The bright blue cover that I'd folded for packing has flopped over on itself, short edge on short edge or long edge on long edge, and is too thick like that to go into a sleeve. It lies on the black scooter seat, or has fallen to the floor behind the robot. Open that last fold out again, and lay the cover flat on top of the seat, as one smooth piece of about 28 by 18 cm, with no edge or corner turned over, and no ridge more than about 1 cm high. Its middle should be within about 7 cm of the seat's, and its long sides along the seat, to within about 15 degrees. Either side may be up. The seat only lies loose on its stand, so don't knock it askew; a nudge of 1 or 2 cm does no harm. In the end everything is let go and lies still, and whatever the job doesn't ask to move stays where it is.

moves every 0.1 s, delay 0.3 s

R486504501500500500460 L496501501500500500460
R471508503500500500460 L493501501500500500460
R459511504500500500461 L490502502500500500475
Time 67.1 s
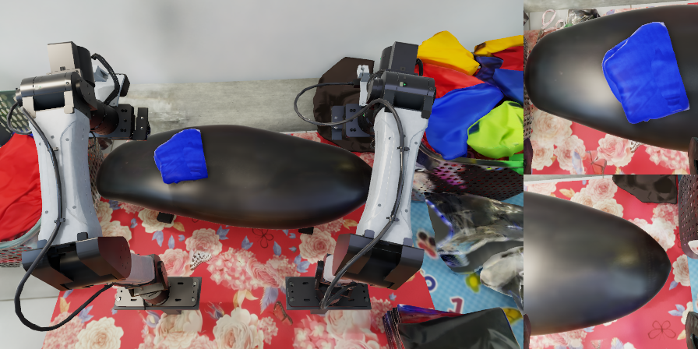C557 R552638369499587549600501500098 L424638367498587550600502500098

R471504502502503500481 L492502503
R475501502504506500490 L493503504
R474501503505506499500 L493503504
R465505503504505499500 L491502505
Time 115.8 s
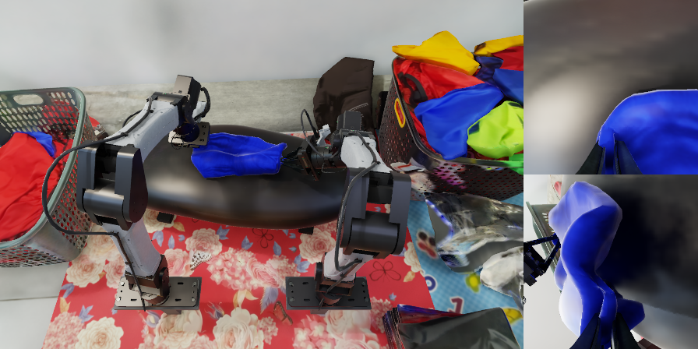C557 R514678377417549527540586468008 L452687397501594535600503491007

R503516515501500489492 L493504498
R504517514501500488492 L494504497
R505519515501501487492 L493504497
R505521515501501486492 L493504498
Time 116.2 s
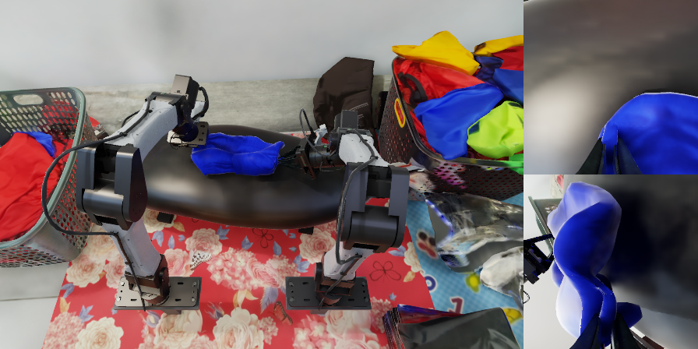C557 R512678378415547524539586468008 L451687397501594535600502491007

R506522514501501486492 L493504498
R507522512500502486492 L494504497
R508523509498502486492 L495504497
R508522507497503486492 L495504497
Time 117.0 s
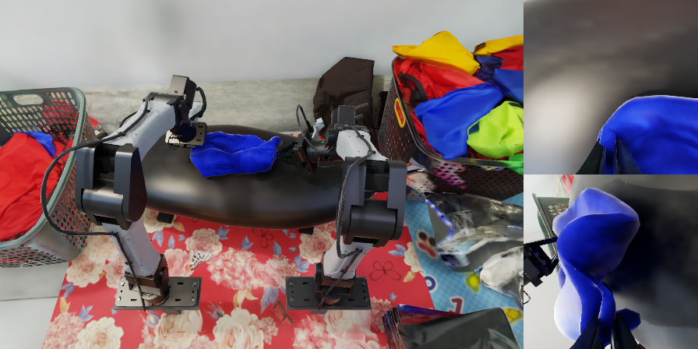C557 R511677382415546525540588475008 L450688397502594534600502490007

R509523505496504487492 L496498499
R509523504496504487492 L497498499
R509523504495504487492 L497498499
R509523504495504487492 L498499500
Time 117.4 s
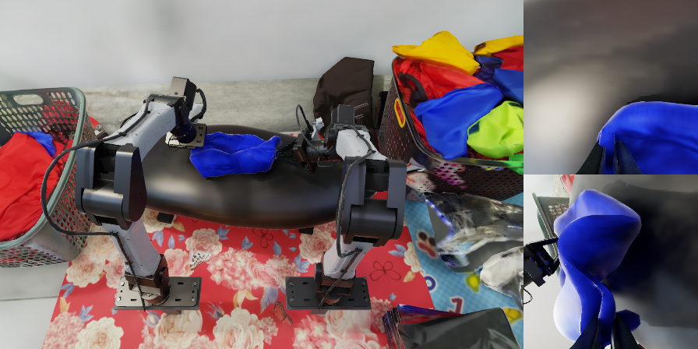C557 R511677382415546525540588475008 L450689396502594534599502490007

R509523504495504487492 L498499500
R509522504495504487492 L498499500
R509523504495504487492 L498499500
R509523504495504487492
R509523504495504487492
R509523503495504487492
R509523503495504487492
R509522503495504487492
R509522503495504487492
R509522504495504487492
R509522503495504487492
R509522503495504487492
R509522503495504487492
R509522503495504487492
R509519502498505488492 L499499501
R508516500501506489492 L499499501
R507514498504508490492 L499499502
R506510496505509491492 L499499502
R506507498506509492492 L499499502
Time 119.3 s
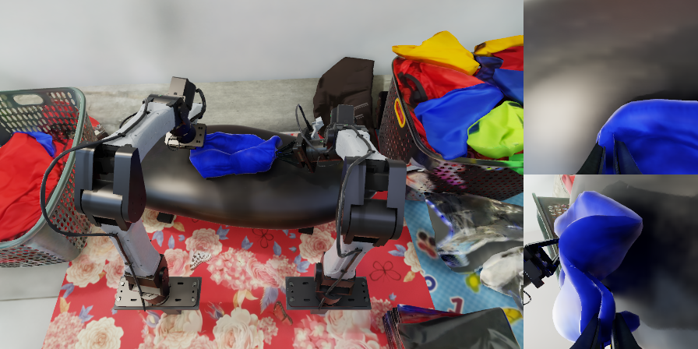C557 R511677382415546525541588477008 L449689396502594534599502490007

R505503501507509493492 L500499502
R504499502509509495492 L501498502
R503495503510509496492 L502498503
R503492504512509496492 L502498503
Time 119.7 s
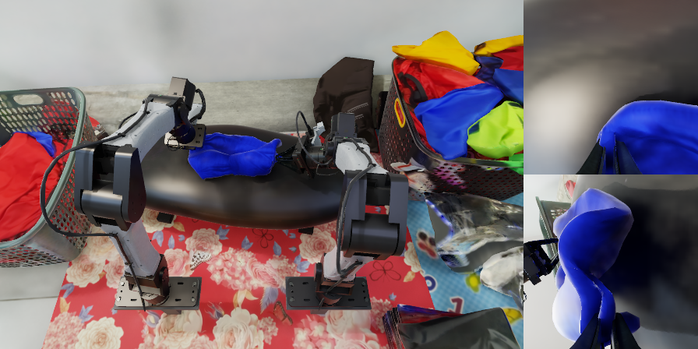C557 R511678379416545531540589480008 L449689396500594534599503490007

R502488506515508498492 L504498503
R502485506519507499492 L506499503500502499494
R502484506522506500492 L506499502
R502483506522506500492 L506500502
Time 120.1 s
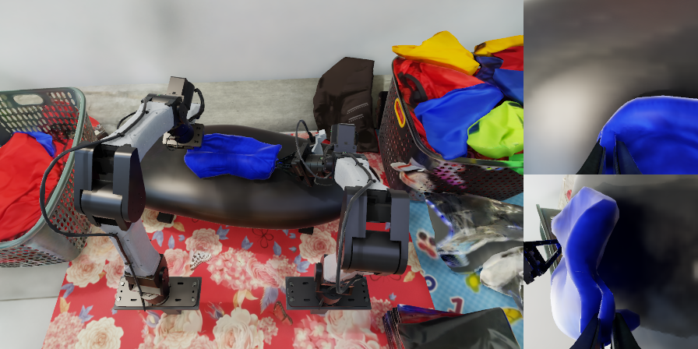C557 R511680376418544537540590481008 L447688396499594534600505491007

R502482506522506501492 L505502501
R502482507519505501492 L504503500
R501482507520505501492 L503503501
R501482505520505501492 L502503501
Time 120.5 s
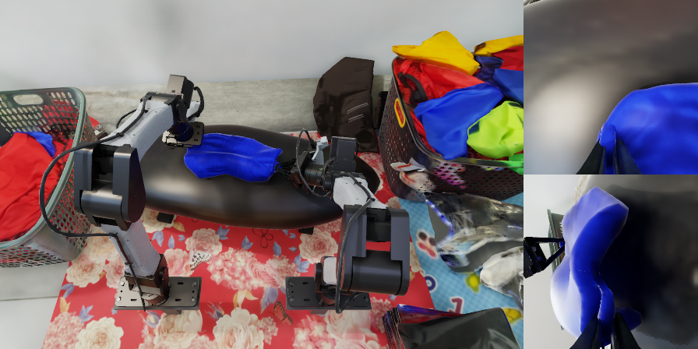C557 R511681373419538546538592490008 L447687397499594535599504491007

R501482505519504501492 L502503501
R502481507515504500492 L501503501
R502481509512503500492 L500503501
R502482509510503499492 L500503501
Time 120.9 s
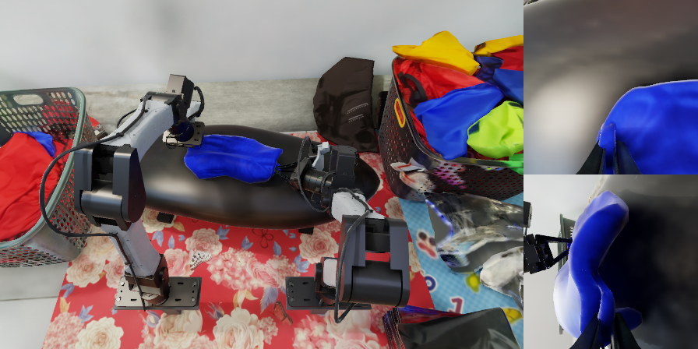C557 R510681371420529552535594501008 L448687397500594535599504490007

R502483508509503499492
R502484508509502499492
R502486507508502499492
R502490506506502499492
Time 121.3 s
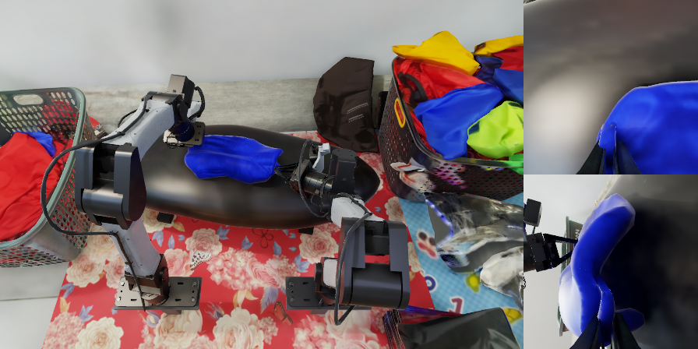C557 R510680371420527554534594504008 L448688397500594534599504490007

R502493505504502499492
R501496504
R501499502
hold
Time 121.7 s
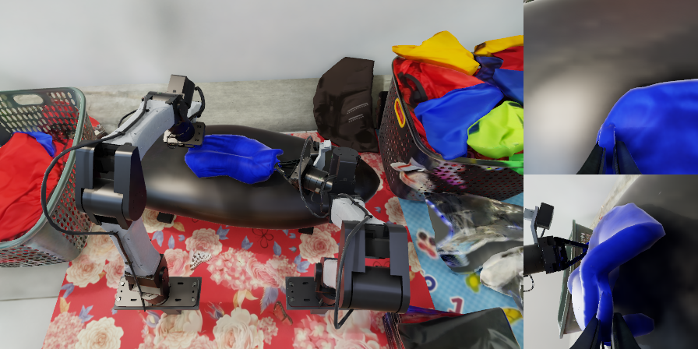C557 R511677372420524556534593509008 L448688397500594534599504490006

hold
hold
hold
hold
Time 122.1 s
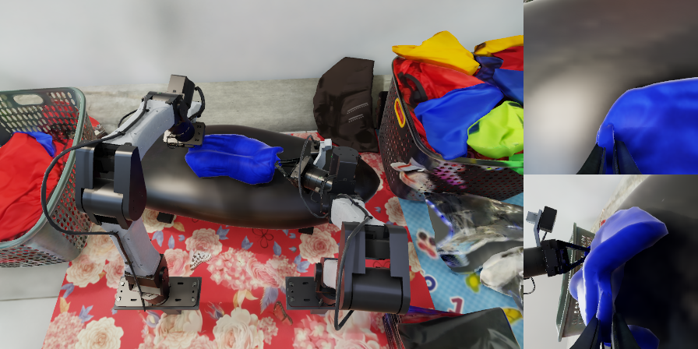C557 R511676373421523557535593510008 L448688397500594534599504490006

R500503499 L499500500
R499506498499500501492 L498501500500499499494
R499508500 L496501500
R498510501499500502492 L495502500
R497510504 L493502500
R496511506498499502492 L491502500
R496509507 L491503500
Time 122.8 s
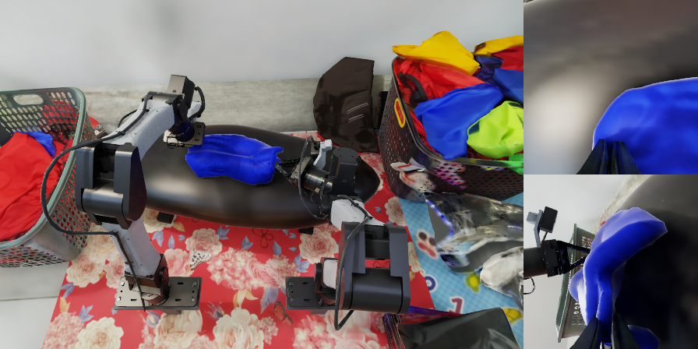C557 R511676373421522558535593511008 L448688397500594534599504490006

R497508508 L491503500
R497505506 L493503500
R497504508500499501492 L493503500
R497504509 L493503500
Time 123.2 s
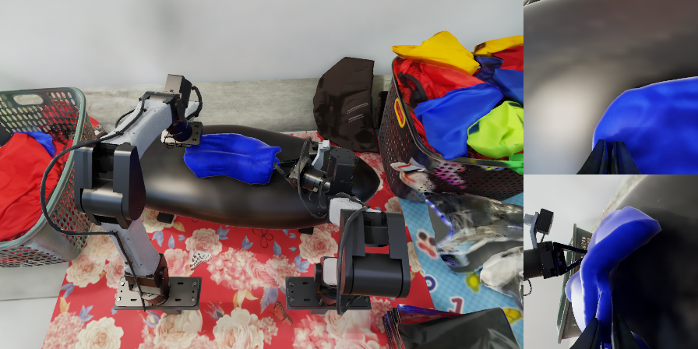C557 R510679374421522557533594510008 L446688397499594534599504491006

R498504508 L494503500
R499501507 L495503500
R499498506 L497503500
R499499506 L498503500
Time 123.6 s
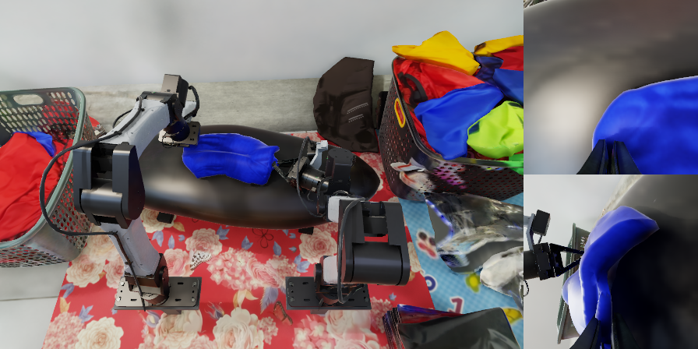C557 R509681376420522556533594510008 L444688397499594534599504491006

R499500505 L498503500
R500500505 L497503500
R500499505 L498503499
R500498504 L498503499
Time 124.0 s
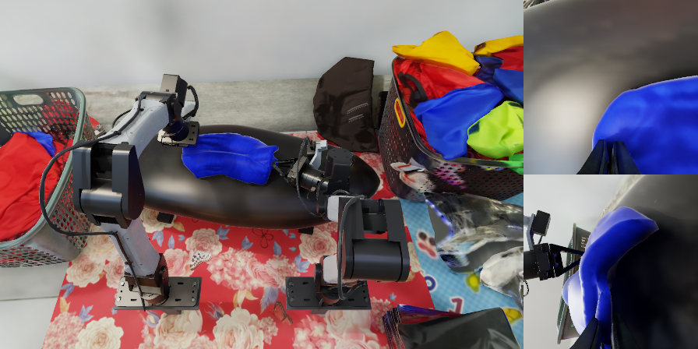C557 R509680376420521556533594511008 L444688397499594534599504490006

R500498502 L499504498
L499503498
L499502498
L499501498
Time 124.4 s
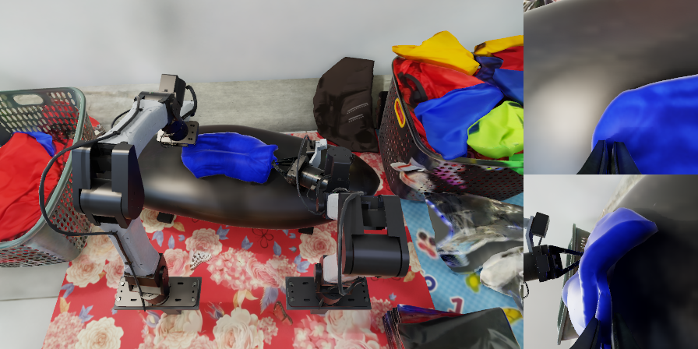C557 R509680377420521556532594510008 L444688398500594534600503491006

L499501498
L499500498
hold
hold
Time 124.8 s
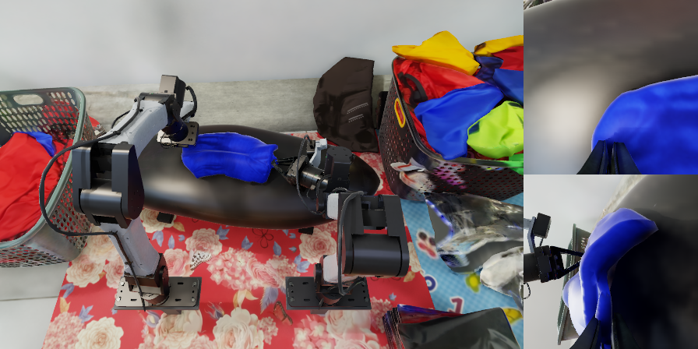C557 R509680377420521556532594510008 L444689398500594534600503490006

hold
hold
hold
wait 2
L501500499
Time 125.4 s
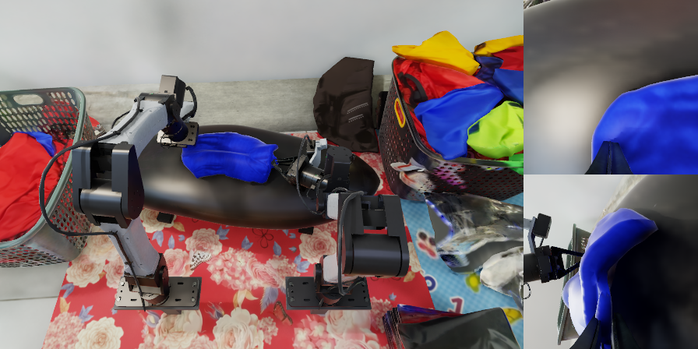C557 R509680377420521556532594511008 L443689398500594534600503491000

L501500499
L502500499
L502500499
L502500499
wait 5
L500497500501500500534
L499495500501500500534
L501480497501500499523
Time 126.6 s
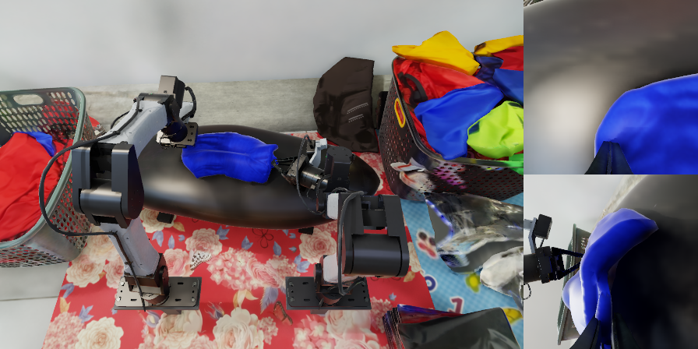C557 R509680377420521556532594511008 L443689397500594534600503491000

L505465494
L514458486500501499500
L524456480501501498500
L525464479
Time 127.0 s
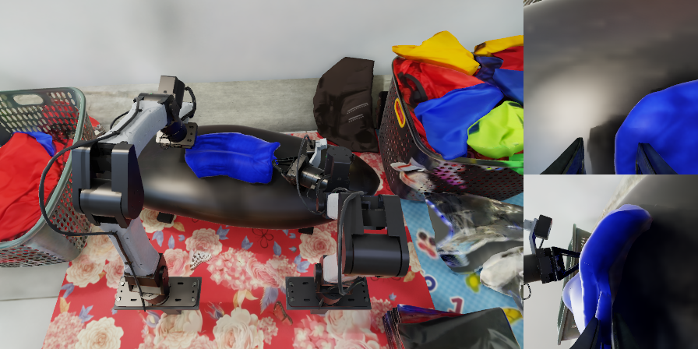C557 R509680377420521556532594511008 L442688397499595532600504491034

L525469476500499498500
L525472475500498499500
L525473477
L528474476502498499500
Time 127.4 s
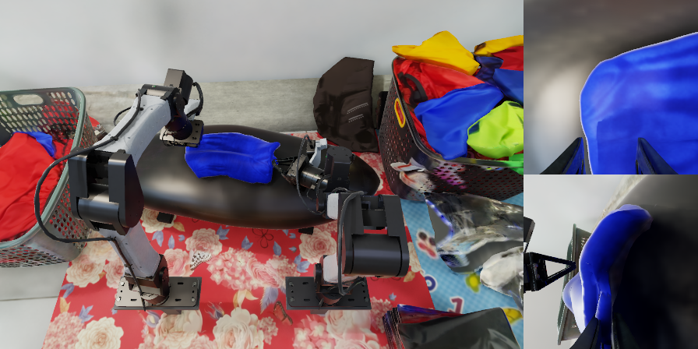C557 R509680377420521556532594511008 L450680390501596529599503487034

L526475478503496499500
L525478480503496500500
L516480487504495500500
L512483491504495500500
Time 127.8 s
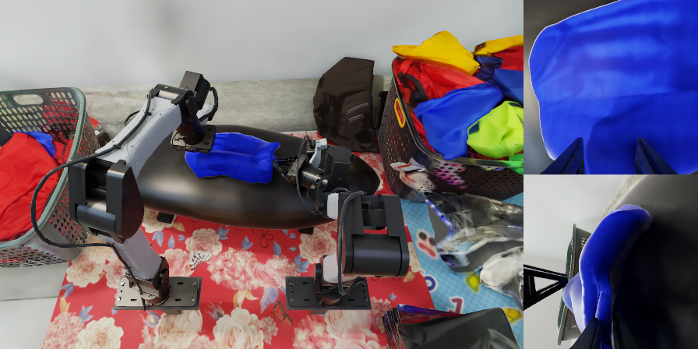C557 R509680377420521556532594511008 L459677383502597526599502484034

L510483494505495499500
L512483494506496499500
L512483495506496499500
L509484496505496499500
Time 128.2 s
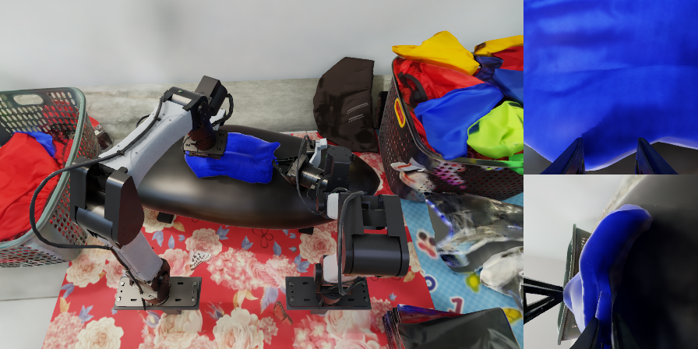C557 R509680377420521556532594511008 L466676378502597524599502485034

L506486497505496499500
L506486498505496499500
L506486498505497499500
L506486497505497499500
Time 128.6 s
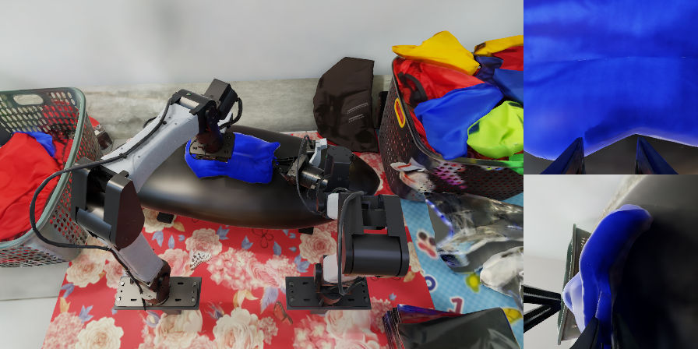C557 R509680377420521556532594511008 L470676375502597525599502485034

L504486498505497500500
L502486500505497500500
L500486501505497500500
L498486502505497499500
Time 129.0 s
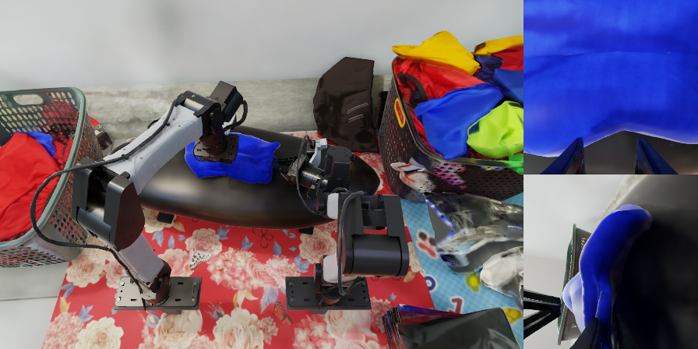C557 R509680377420521556532594511008 L473676374502597525599502486034

L499486502505498499500
L499486502505498499500
L499486503505498499500
L499487502504498499500
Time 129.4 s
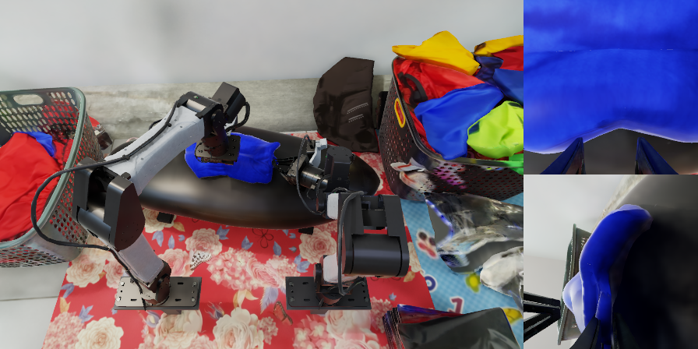C557 R509680377420521556532594511008 L474676373501597525599502487034

L500490502503499499500
L501494502
L500498501
hold
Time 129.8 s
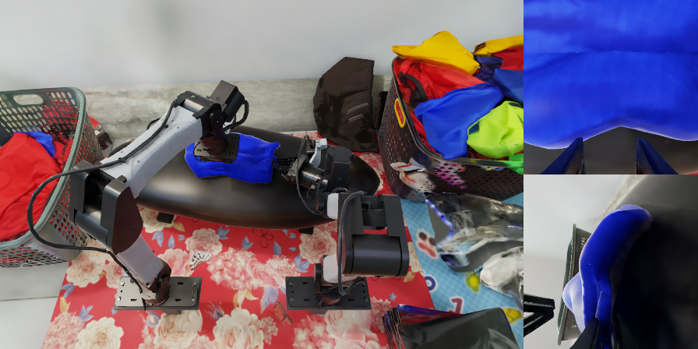C557 R509680377420521556532594511008 L473673374501596529599502488034

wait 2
L500503502
L499506503
L498507503
L496510503
L496512504
L496514504
L496516505
L496518506500501501500
L497516507
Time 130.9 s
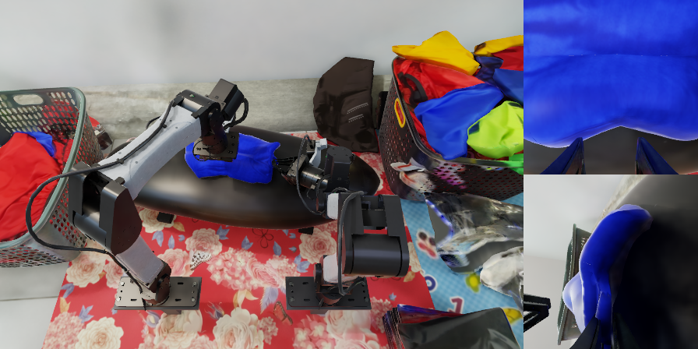C557 R509680377420521556532594511008 L473672374501596529599502489034

L497517508
L497517509
L497520509
L498521508
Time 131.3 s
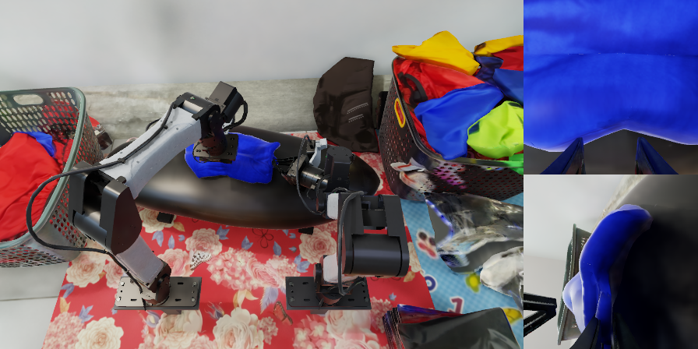C557 R509680377420521556532594511008 L472674374501596529599502489034

L498519507
L498519508
L498521508
L498521507
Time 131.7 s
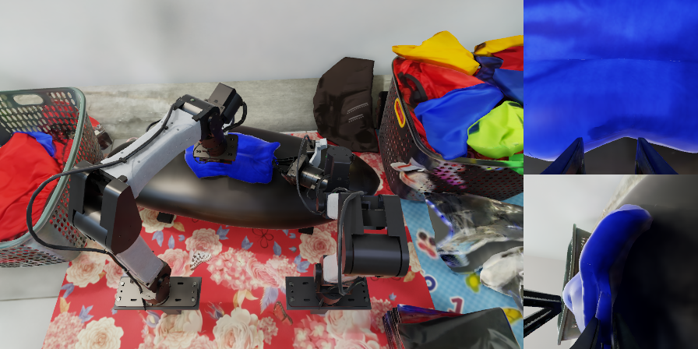C557 R509680377420521556532594511008 L472676375501596530599502489034

L498523507
L498524508
L498523507498501502500
L498524507497501502500
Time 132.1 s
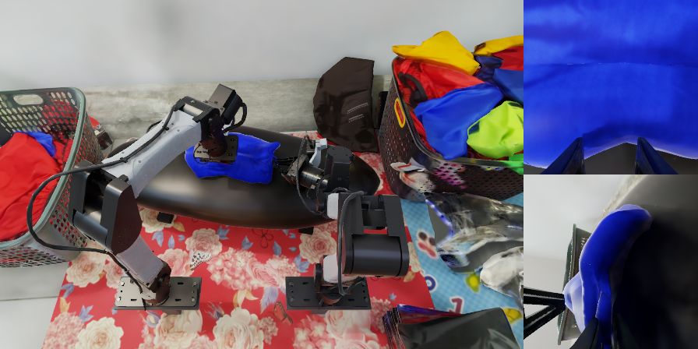C557 R509680377420521556532594511008 L472677376502595531599502489034

L498525507497501502500
L498527508497501502500
L498527507497501502500
L498527507497501502500
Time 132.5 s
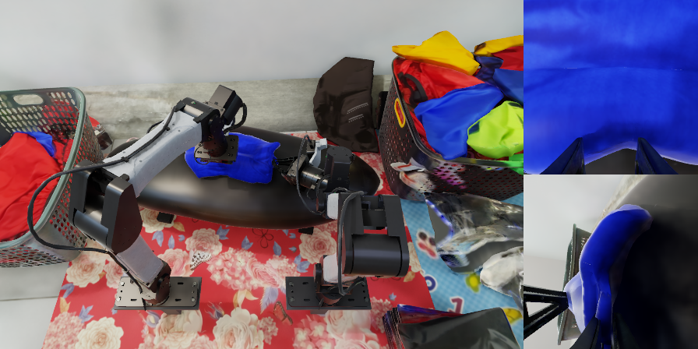C557 R509680377420521556532594511008 L473678377502595531599501489034

L498527507498501502500
L498527508498501502500
L497527508497502502500
L497527508497502502500
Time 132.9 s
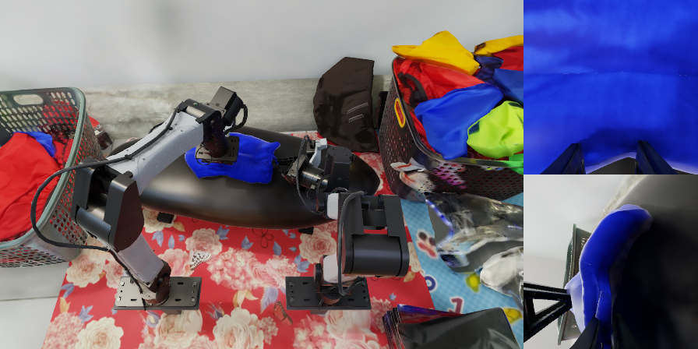C557 R509680377420521556532594511008 L473680378502595531599502490034

L498529508497501502500
L498528507497501502500
L500500500500500500500
L500500500
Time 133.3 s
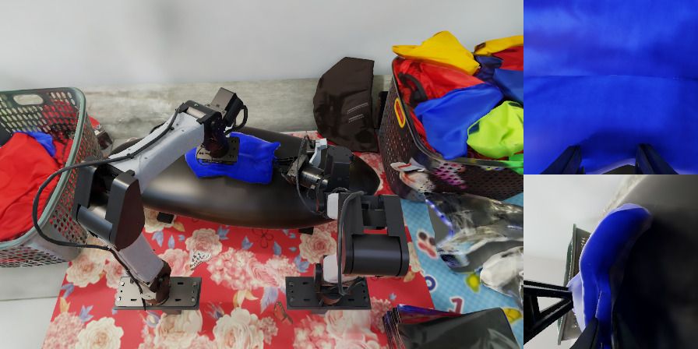C557 R509680377420521556532594511008 L473681378502595531599502489034

hold
L499502501
L498502501
L499504503
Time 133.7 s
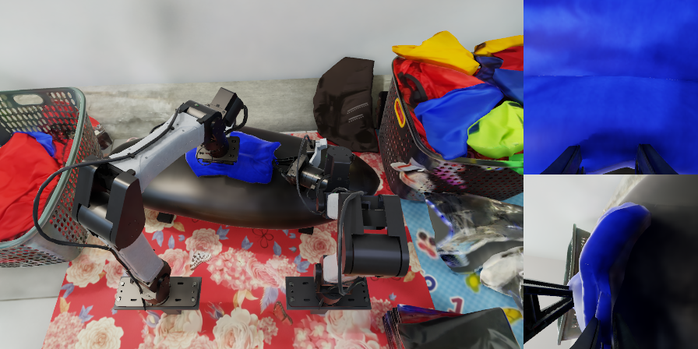C557 R509680377420521556532594511008 L473681379502595532599502490034

L499506505498500501500
L499506506
L500509507
L499514507496501502500
L499517507495501502500
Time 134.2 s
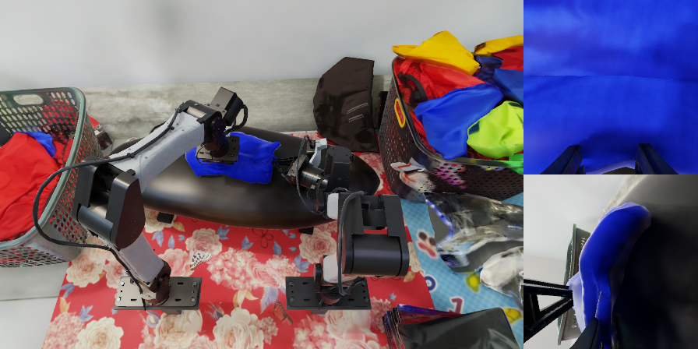C557 R509680377420521556532594511008 L473681379502595532599502490034

L499518508495501502500
L498518508495501502500
L498517507496501502500
L498519508496501502500
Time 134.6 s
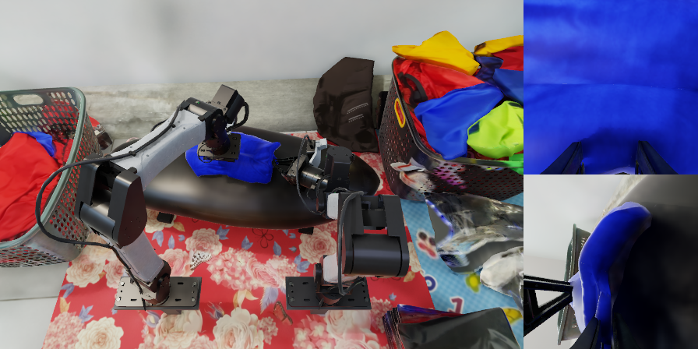C557 R509680377420521556532594511008 L474681381502595532599502490034

L498520509496502502500
L499522511496502502500
L499523512497502501500
L500524512497501501500
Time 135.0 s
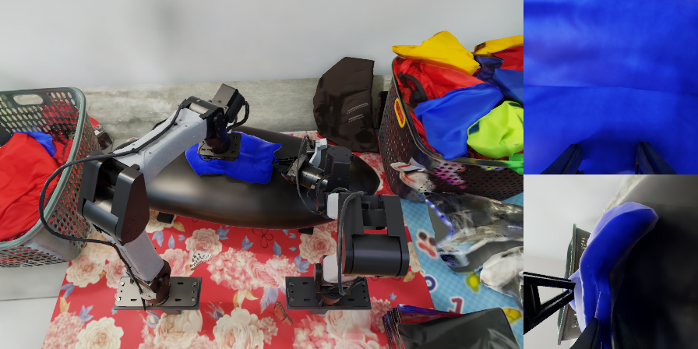C557 R509680377420521556532594511008 L474681381501595531599502490034

L500524513497501501500
L501522512
L501518512
L501514510
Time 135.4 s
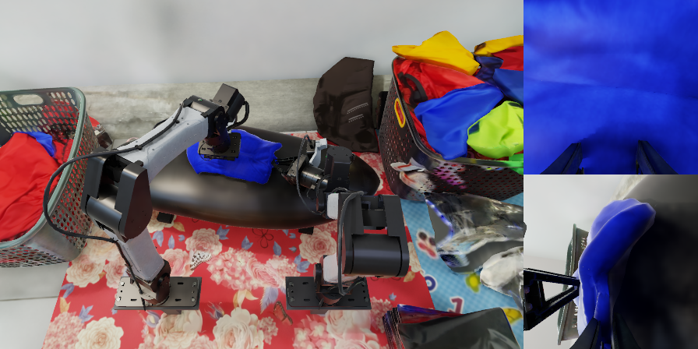C557 R509680377420521556532594511008 L473683382500596529599503490034

L501512509
L501512509
L501512509
L501511507
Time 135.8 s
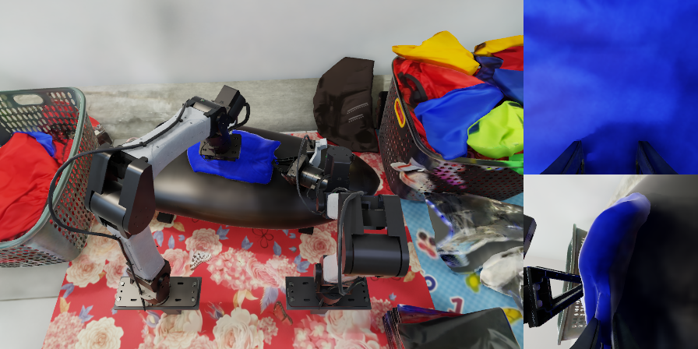C557 R509680377420521556532594511008 L473685383499596529599503490034

L502507504
L502504501
L502503500
L501503500
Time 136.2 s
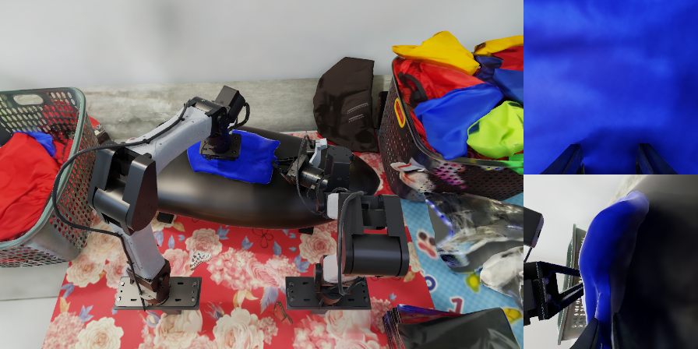C557 R509680377420521556532594511008 L473687385499596529599504490034

L501502499
L501502499
L501502499
hold
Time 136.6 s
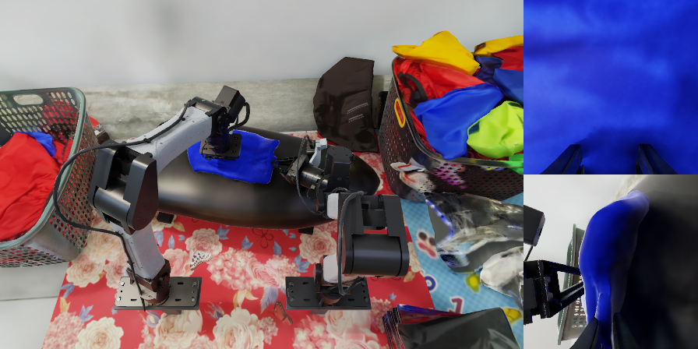C557 R509680377420521556532594511008 L473688386499596529599504489034

hold
hold
hold
hold
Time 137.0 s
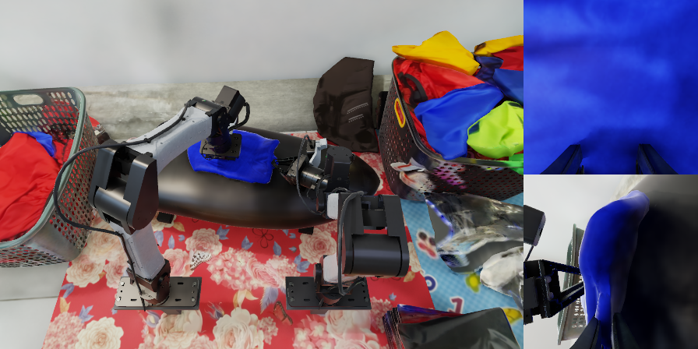C557 R509680377420521556532594511008 L473688386499596529599504489034

hold
hold
hold
hold
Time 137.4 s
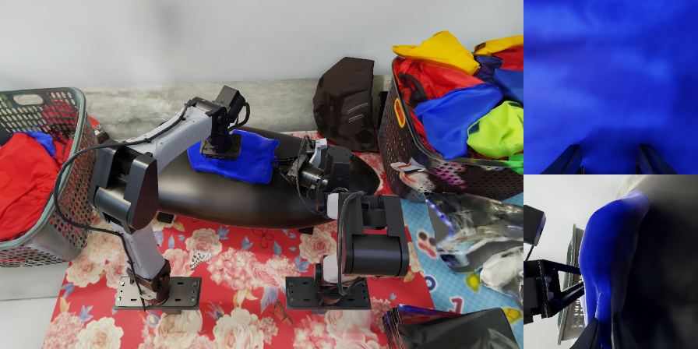C557 R509680377420521556532594511008 L473688386500596529599504489034

hold
hold
hold
hold
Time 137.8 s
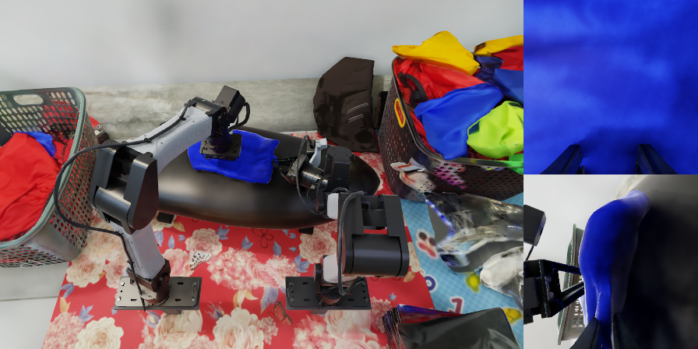C557 R509680377420521556532594511008 L473688386500596529599504489034

R501503500499499496492
R501507500499500493492
R502509501499500490492
R503511501498501488492
R502510501498501490492
R501508501498501493492
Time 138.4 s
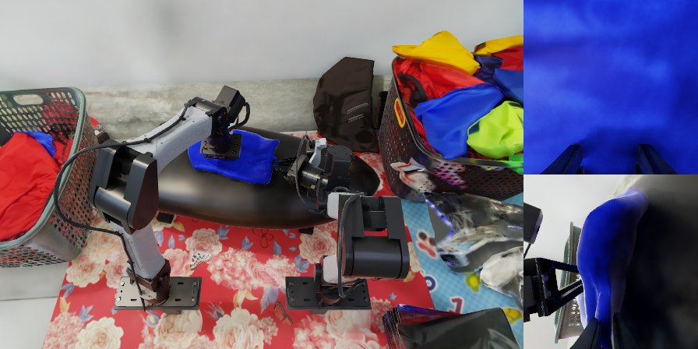C557 R509681377420524555535593510008 L473688386500596529599503489034

R500507501499501495492
R500505501499501497492
R499503501
R499503501
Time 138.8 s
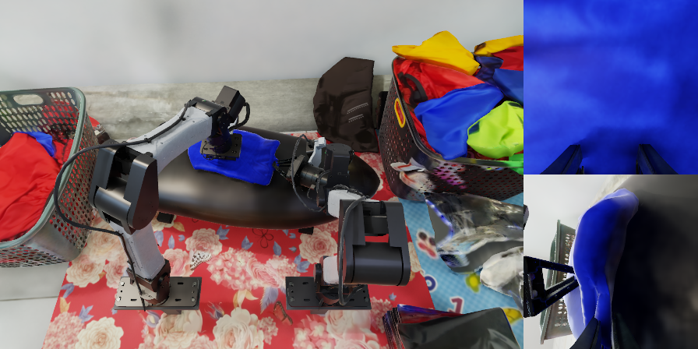C557 R509682377422530556542590510008 L473688386500596529599503489034

R499502501
hold
hold
R501499501500500499514
